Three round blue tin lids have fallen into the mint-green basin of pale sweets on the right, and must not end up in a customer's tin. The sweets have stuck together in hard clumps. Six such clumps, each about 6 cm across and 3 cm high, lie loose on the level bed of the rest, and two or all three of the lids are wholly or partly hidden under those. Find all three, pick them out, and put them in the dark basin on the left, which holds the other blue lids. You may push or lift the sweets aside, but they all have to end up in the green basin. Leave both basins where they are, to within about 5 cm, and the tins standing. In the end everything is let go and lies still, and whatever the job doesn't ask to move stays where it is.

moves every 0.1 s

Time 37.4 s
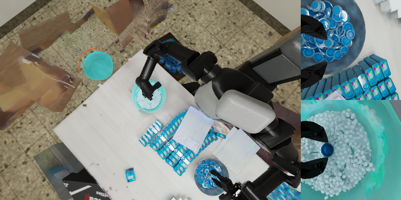C583 R494794294499600500563500422040e516685354 L622764129466594506466482592059e690681183

R502502501500500500492
R502502501500500500492
R502501501500499500492
R502501500
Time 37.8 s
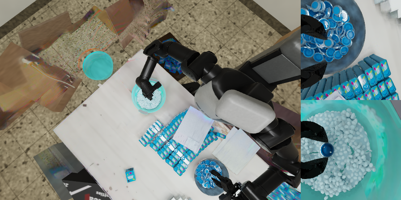C583 R493794294499600500563500422040e516685354 L622764129466594506466482592059e690681183

hold
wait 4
R501490500 L488495513504501505500
R501480500 L477488526509502509500
R496456501 L462480543516504516500
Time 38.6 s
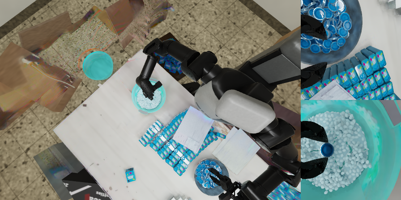C583 R496788294501600500564499423040e515681356 L615760138457589516470469590059e690682184

R494438500 L452475552519505520500
R501437486498504495490 L449473555520505521500
R512444474496508489490 L448472556520505521500
R521452456493513482490 L448473556521505522500
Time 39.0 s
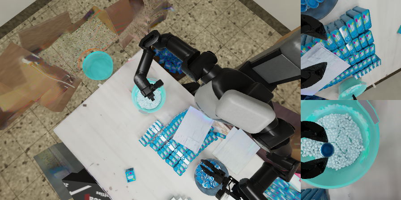C583 R502765287515599495555488418040e511671358 L594749161436563543491438578059e687688187

R526458444491516477490 L448473557521505522500
R530463440490517475490 L449474557521505521500
R531463440490518475490 L448473558521506521500
R532462441490518474490 L448473558522506522500
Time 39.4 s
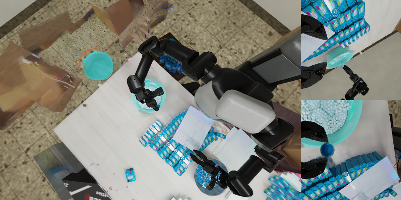C583 R514751266543587477528463411040e509676353 L576739181427531560515420559059e680699192

R533463442490517474490 L449473558522505522500
R533463442491517474490 L449473559522505521500
R535462441491517474490 L449472559522506521500
R536461442490517474490 L458477548518505518500
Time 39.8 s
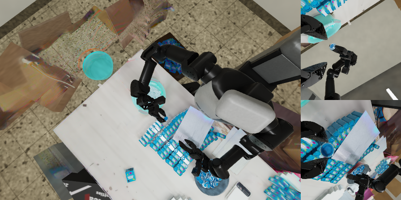C583 R529735241563561453486448415040e512685349 L556727204429487569544416531059e665711202

R537462443490516473490 L467482538514504513500e465518524
R531468453492514477490e525531490 L482491519507502507500e480509514
R526473461493512481490e525528491 L493496507502501503500
R512483479496506490490
